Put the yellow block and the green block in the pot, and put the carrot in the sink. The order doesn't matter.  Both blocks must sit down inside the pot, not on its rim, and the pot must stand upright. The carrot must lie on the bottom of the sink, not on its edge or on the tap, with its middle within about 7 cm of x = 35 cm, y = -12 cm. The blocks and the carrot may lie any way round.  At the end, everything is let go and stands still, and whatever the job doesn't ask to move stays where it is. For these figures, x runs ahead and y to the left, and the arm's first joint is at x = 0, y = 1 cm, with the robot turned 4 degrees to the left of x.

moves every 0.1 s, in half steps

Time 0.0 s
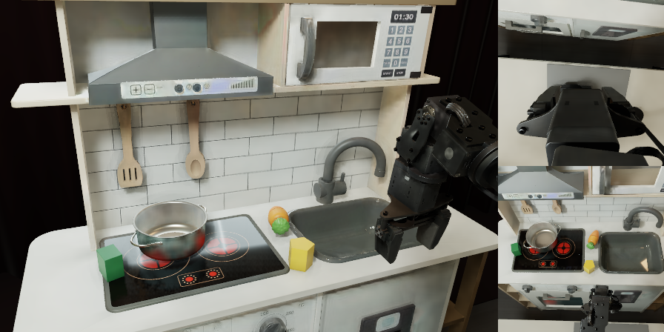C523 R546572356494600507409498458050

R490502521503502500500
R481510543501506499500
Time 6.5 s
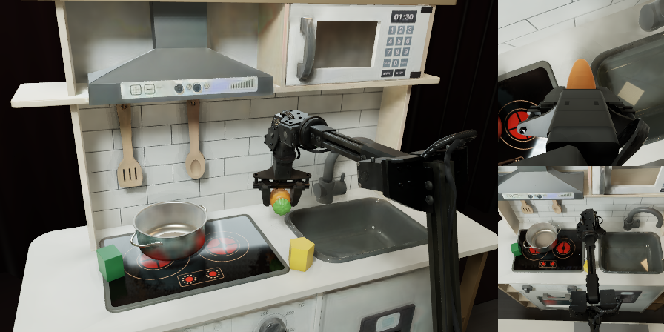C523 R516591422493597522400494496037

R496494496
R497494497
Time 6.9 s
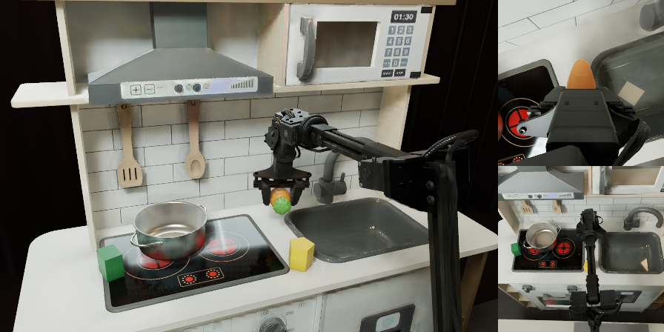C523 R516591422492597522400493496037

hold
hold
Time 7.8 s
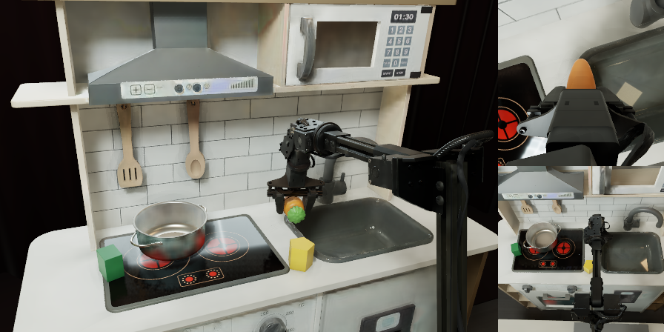C523 R523596421492597521400493493037

R574536505
R558526506500506500490
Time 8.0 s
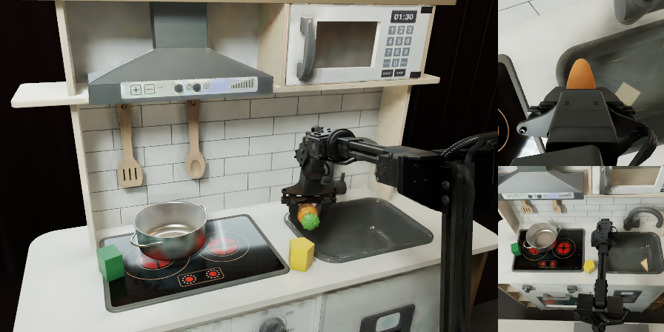C523 R529599422492597521400494494037

R552528503499506501490
R558538503
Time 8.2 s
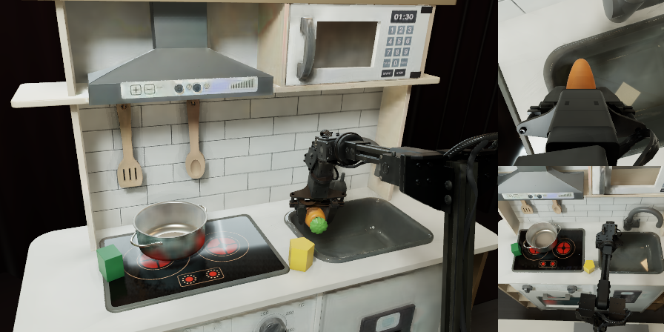C523 R533602422492597521400493493037

R568546502
R555534503499506499490
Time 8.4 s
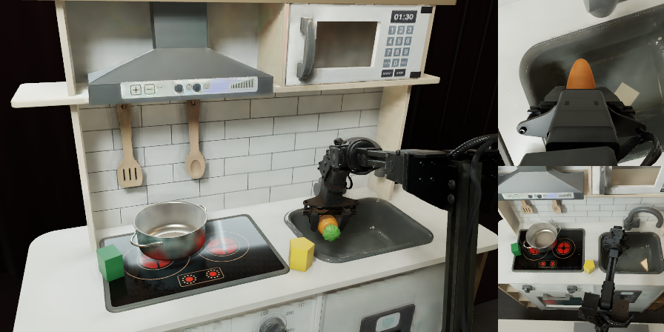C523 R539605423492597521400493494037

R544536501
R535538501
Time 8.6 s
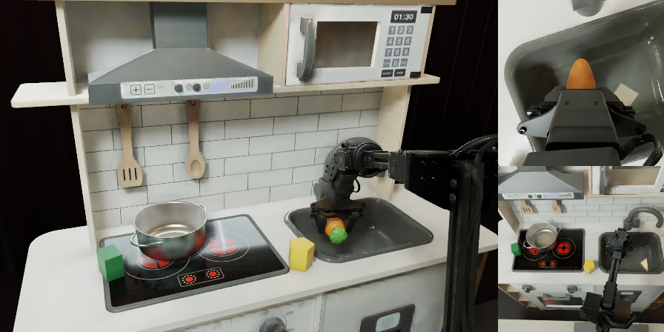C523 R542607423492597522400493494037

R534540499
R530534501
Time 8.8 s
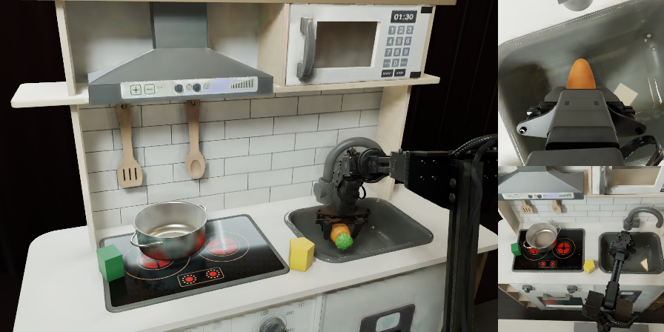C523 R545610423492597522400494495037

R524530498
R518522498
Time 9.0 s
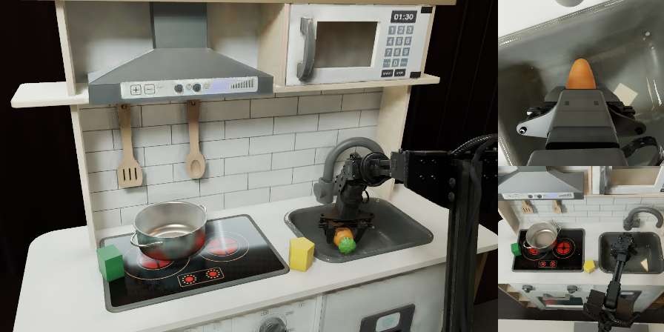C523 R546612423493597522400494495037

R513520498
R508522500
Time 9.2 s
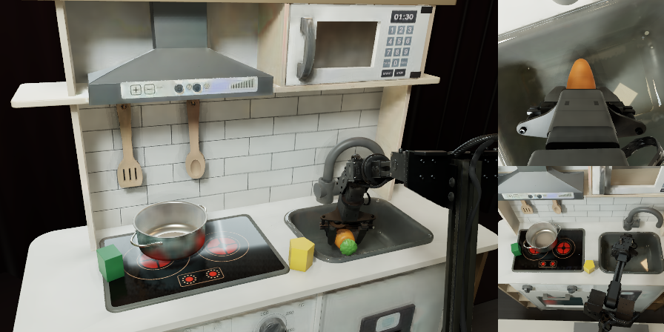C523 R547613423493597522400494495037

R507526498
R508526497
